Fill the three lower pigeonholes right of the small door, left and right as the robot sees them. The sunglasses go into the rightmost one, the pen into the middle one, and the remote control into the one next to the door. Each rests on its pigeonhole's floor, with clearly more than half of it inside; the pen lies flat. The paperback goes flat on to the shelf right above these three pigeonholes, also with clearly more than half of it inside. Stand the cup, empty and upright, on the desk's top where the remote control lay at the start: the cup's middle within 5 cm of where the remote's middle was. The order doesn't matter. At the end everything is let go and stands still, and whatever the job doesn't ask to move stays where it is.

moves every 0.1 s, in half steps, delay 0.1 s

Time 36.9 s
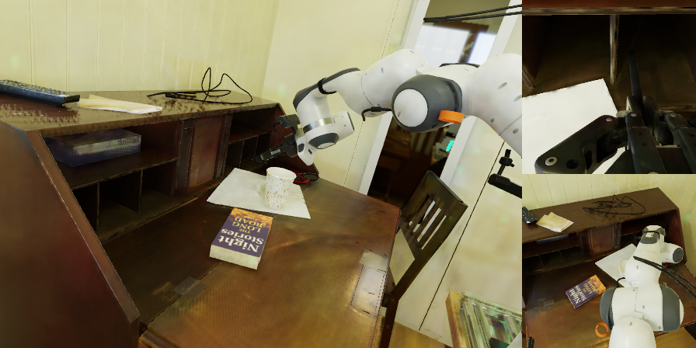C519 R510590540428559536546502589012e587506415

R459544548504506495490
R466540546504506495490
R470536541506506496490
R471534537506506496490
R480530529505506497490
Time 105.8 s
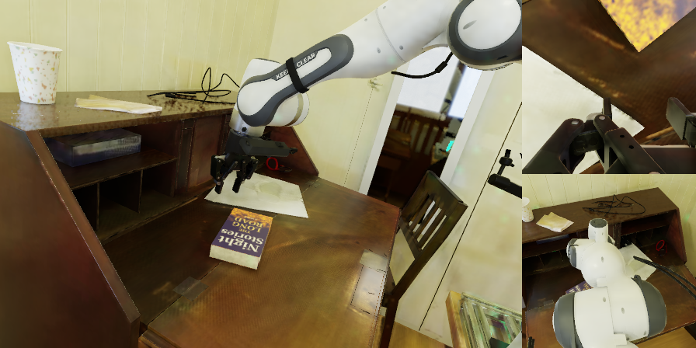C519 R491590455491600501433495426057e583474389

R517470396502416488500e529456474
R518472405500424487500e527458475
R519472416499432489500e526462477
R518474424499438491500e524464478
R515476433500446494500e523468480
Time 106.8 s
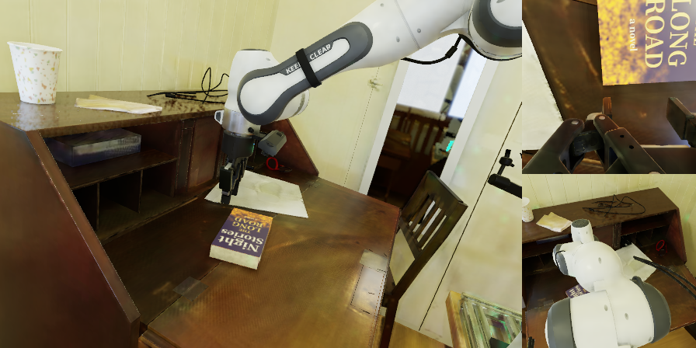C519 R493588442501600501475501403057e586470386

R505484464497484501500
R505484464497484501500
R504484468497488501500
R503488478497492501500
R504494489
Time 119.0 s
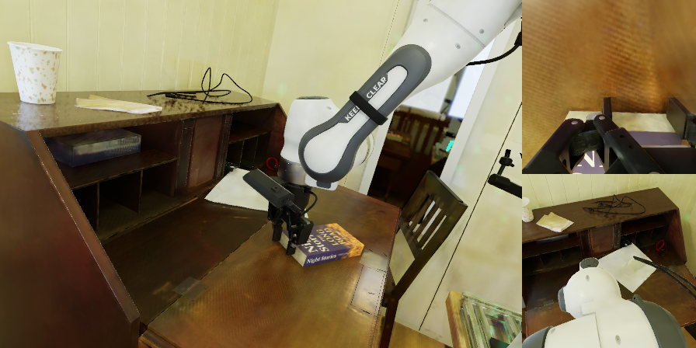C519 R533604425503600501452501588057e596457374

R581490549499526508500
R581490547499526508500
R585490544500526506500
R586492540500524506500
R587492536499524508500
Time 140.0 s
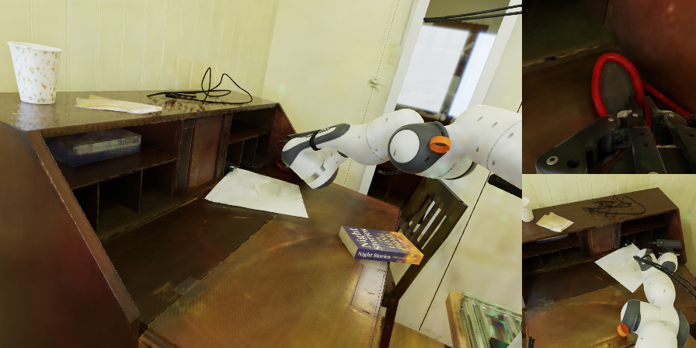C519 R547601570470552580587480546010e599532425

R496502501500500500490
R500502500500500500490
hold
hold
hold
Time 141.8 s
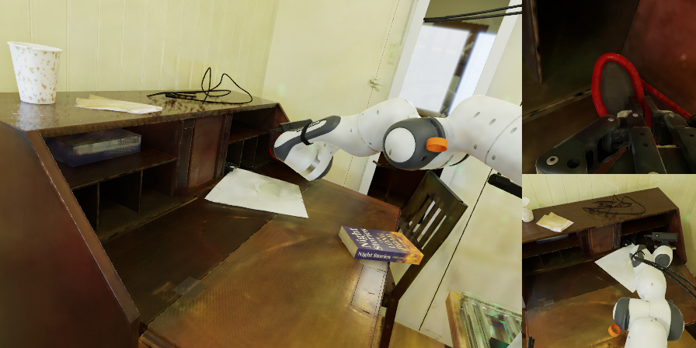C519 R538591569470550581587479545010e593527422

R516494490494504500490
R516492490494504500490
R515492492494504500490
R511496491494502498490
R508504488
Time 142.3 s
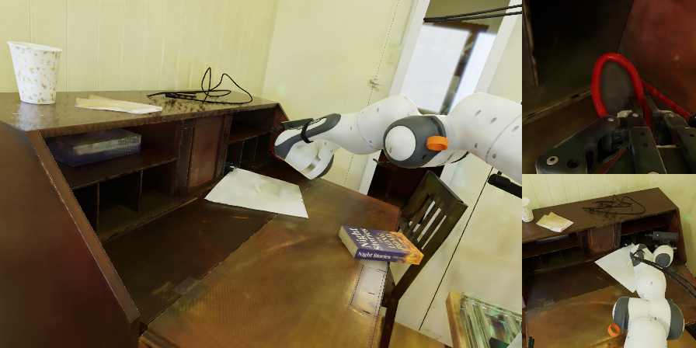C519 R540589569471550581588481543010e593525422

R504512487
R503518490
R500514494
R501508498
hold
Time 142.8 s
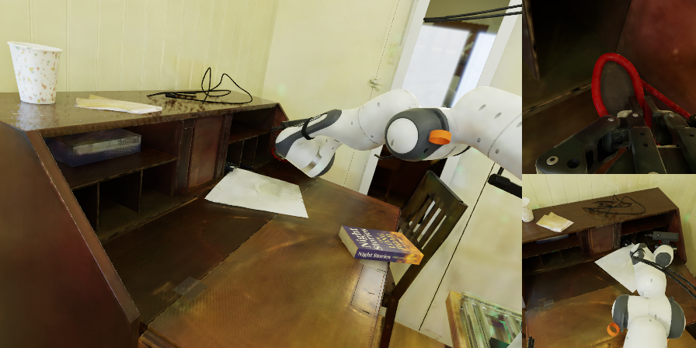C519 R540591567472553580588481544010e593522422

R501496504
R498496506
R498496506
R498496506
R498496506
R499496504
R499498504
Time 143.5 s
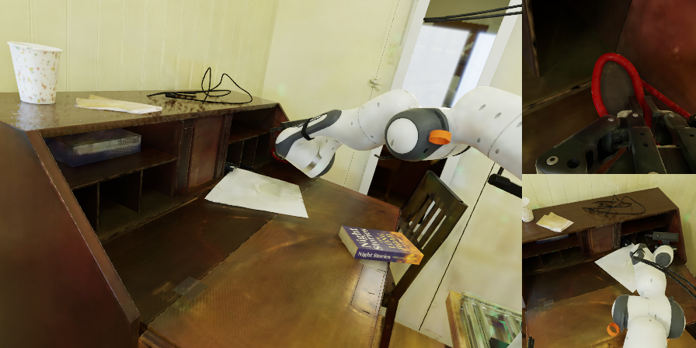C519 R540590567472553580588480544010e593522422

hold
hold
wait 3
R494510500501504503490
R488516498503508503490
R482520498505510504490
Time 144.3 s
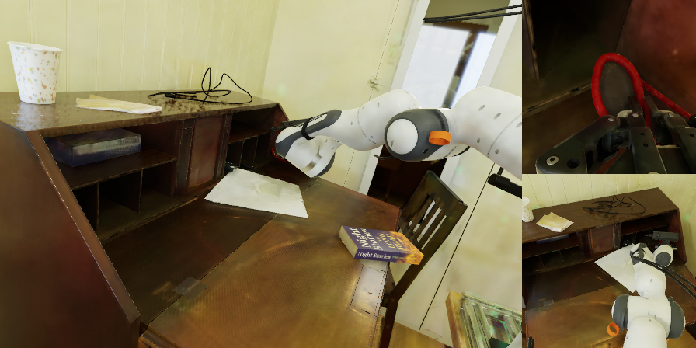C519 R541590567473552581588481543010e591524421

R472524495504512506490
R468526494504512506490
R470524497506512506490
R475522500504510506490
R480520504504508506490
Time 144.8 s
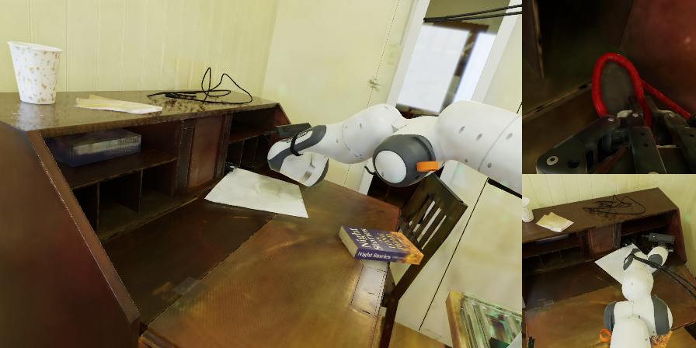C519 R536595566477550584591481536010e587532417

R487520506503504505490
R494518511
R498516512e513556498
R500512513e515554499
R495506509
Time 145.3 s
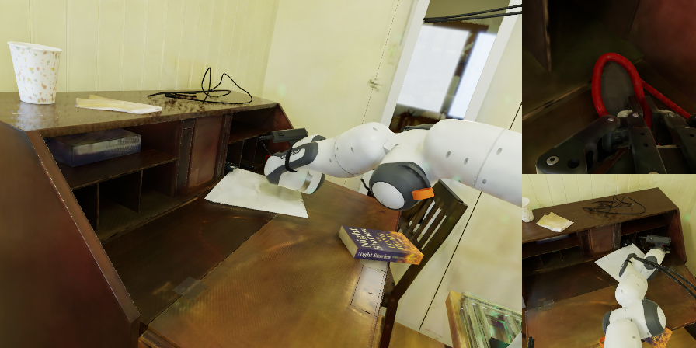C519 R535599566478549585593483534010e586540416

R492506506
R496504505
R503504505
R506504506497502501514
R509504505497504501511
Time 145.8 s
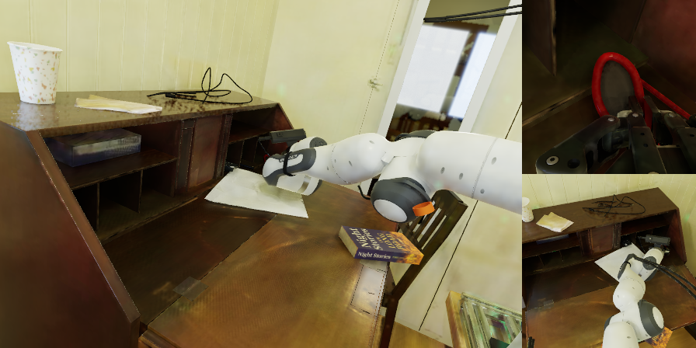C519 R533599566477548585592482535010e587544415

R509504505497504501511
R507498504
R503494503
R501492503
R499494502
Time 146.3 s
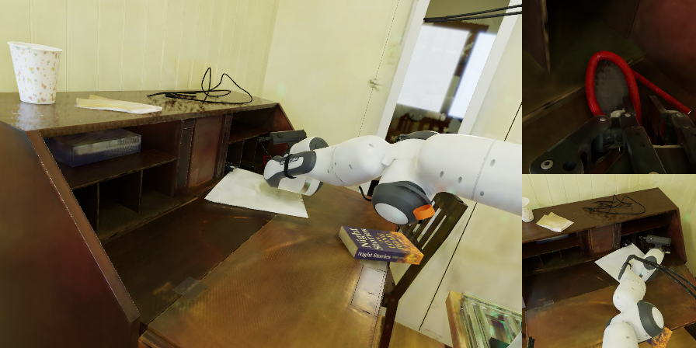C519 R534600567478549585593483534021e587545415

R500496500
R502496501
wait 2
R502488501
R503476499
R503464499
R503456497
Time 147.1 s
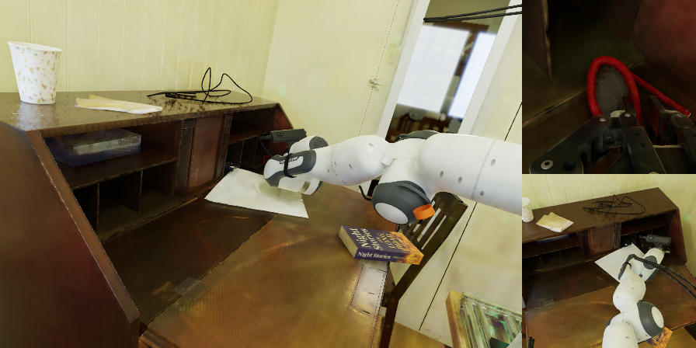C519 R534598567478548585593483534021e587543415

R506454494
R508456488
R516460471494502498500
R521462454489502496500
R525460435483502494500
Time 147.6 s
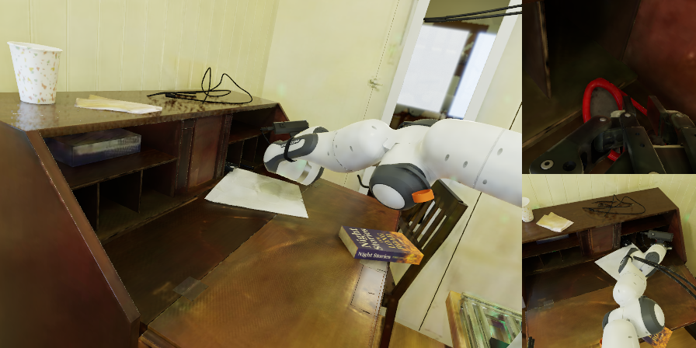C519 R535590568478548585593483534021e584533415

R526458418477500493500
R528458406475500492500
R529460398473500491500
R524474400475498492500
R521486408475498492500
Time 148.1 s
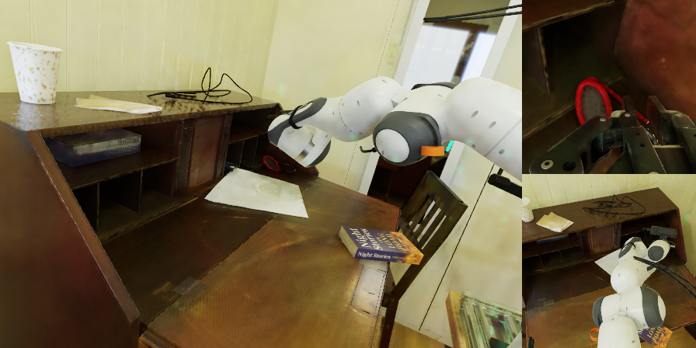C519 R539579559480556580593484534021e580512410

R518500426481498494500
R516508444485498495500
R512512458489498496500
R509514467491498495500
R505510472493496496500
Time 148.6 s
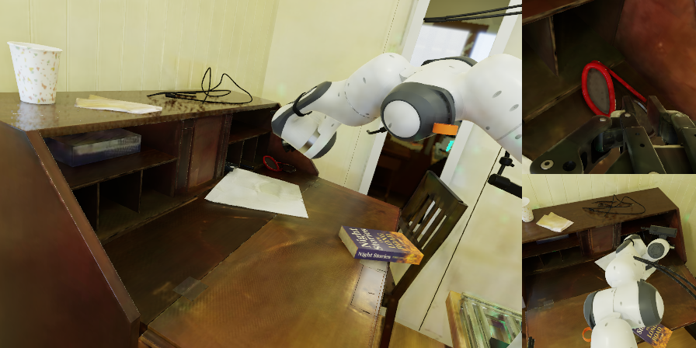C519 R541579553481561577592485535021e578503406

R502508475495496496500
R500502479
R499500485
R497498491
R497500495
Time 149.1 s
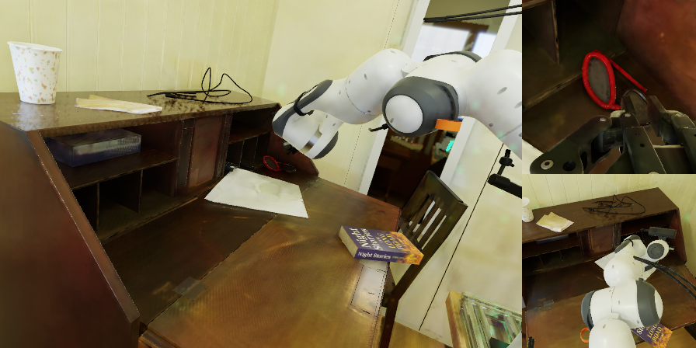C519 R542580551481563576592483537021e578501405

hold
hold
R501502504
R502502507
R502500507
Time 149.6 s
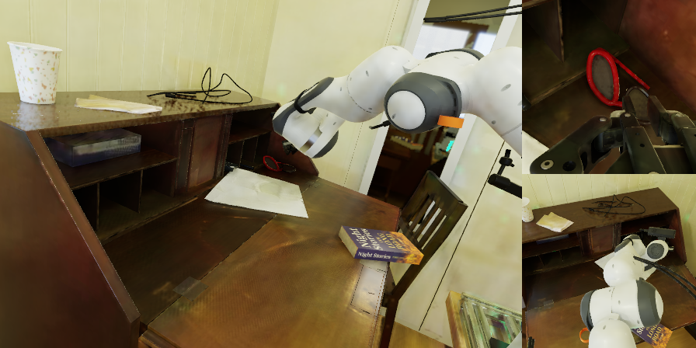C519 R541580550481563575592484537021e578500405

R502500507
R500498506
R498498506
R496498505
R496498505
R496498505
R498498506
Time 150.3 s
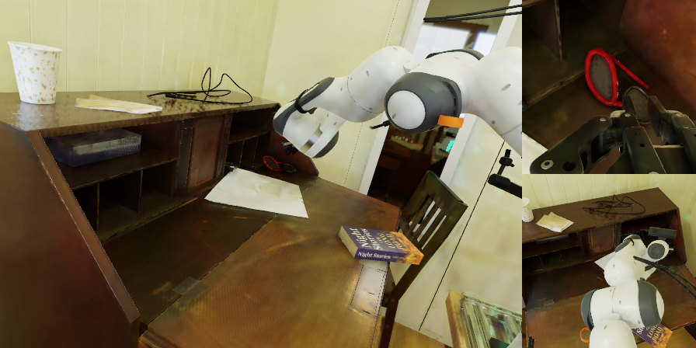C519 R541580550480563575592484537021e578500405

R499500504
R501502504
R501504503
R501504503
R487508494496494501479
R475514486491486501479
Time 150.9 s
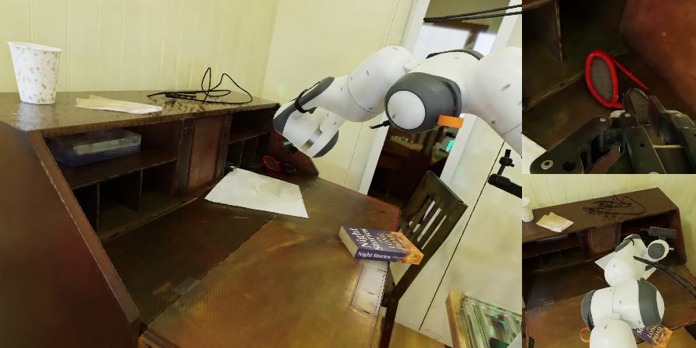C519 R541580550480563575591484538013e579500406

R454522473484474503482
R441526462478466503491
R429526458479460508500
R423526458482456511500
R419532464487456515500
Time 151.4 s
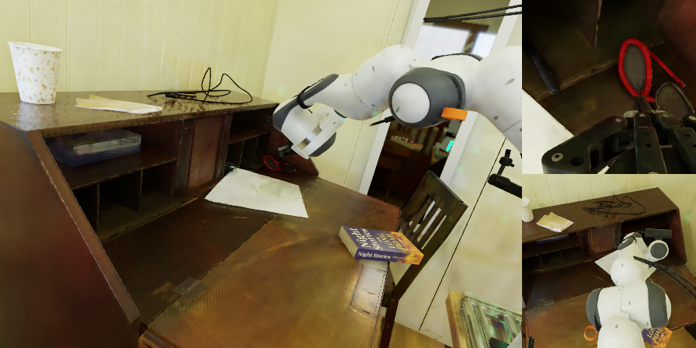C519 R531587546466569564583489555000e583500409

R418540467490456518500
R423544477493462515500
R427546485496468513500
R434550498497478510500
R436554504498486506500
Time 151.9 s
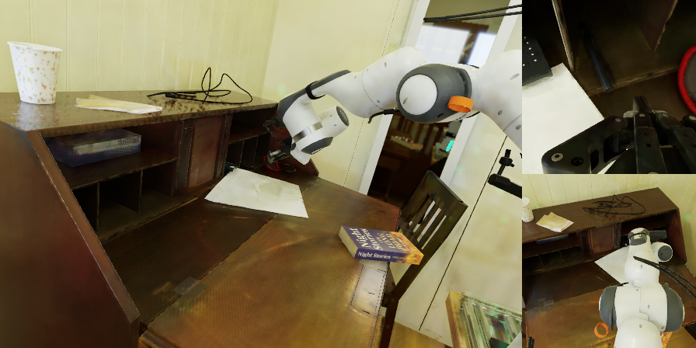C519 R519592542448567552570498572000e588503414

R440548510499492504500
R444538511
R446528510
R449520509
R449516509
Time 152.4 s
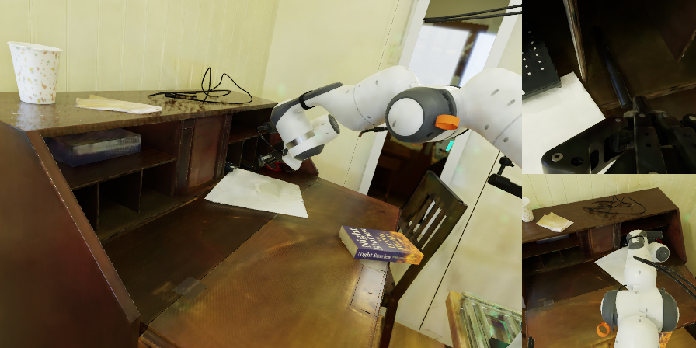C519 R512597545445565552568499573000e586513416

R449516507495498496500
R452516506495498496500
R453518504495498496500
R463520498495498496500
R472520495495498496500
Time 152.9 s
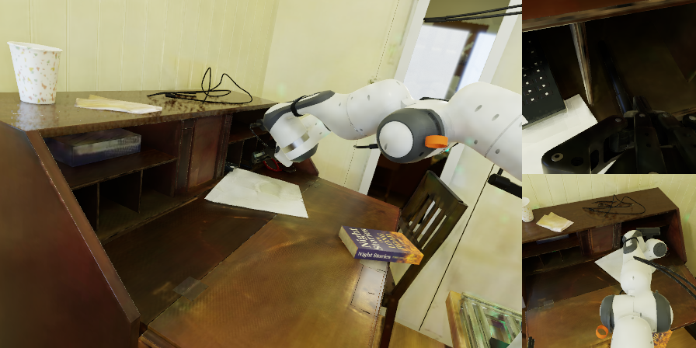C519 R506596548444565552568500574000e585520416

R496510486496498494500
R514500477496498494500
R531490470494498494500
R547480465494498494500
R560466458490498493500
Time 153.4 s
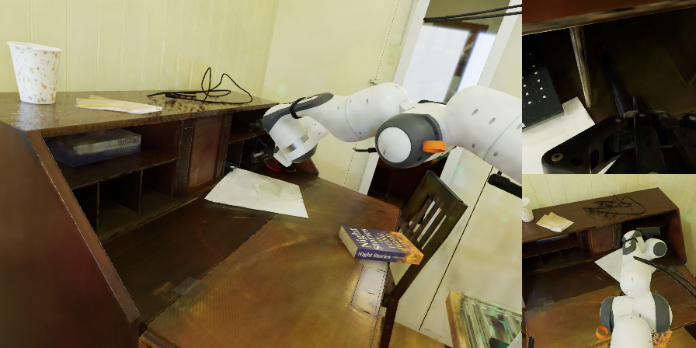C519 R508596549445565552568499574000e585519416

R566458452487498489500
R568454446485498489500
R566458439483498488500
R559470439483496488500
R554480442483496488500e519402475
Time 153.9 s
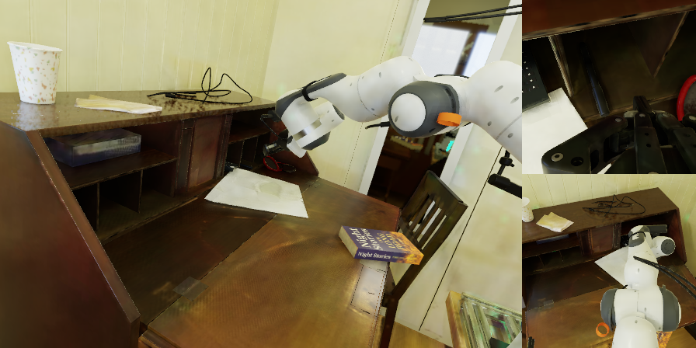C519 R518586548447568551569498573000e587505415

R541496446485496489500e515426480
R527506450486496491500
R515514454487496494500
R507514458487498496500
R506514462489498496500
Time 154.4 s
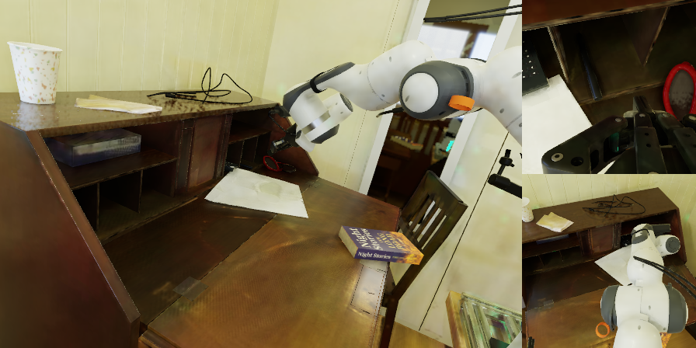C519 R522584545449570550568497573000e589498413

R505512466489498496500
R505510470490498497500
R507508477492500498500
R507510483
R503508490
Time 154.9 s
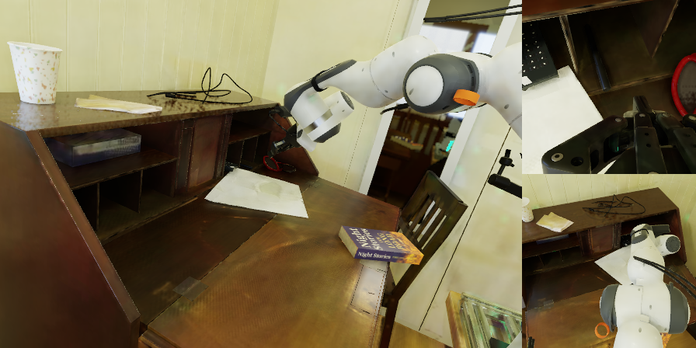C519 R523584541449573546567500574000e590495413

R501506496
R499504502
R500500506
R500500506
R501500509
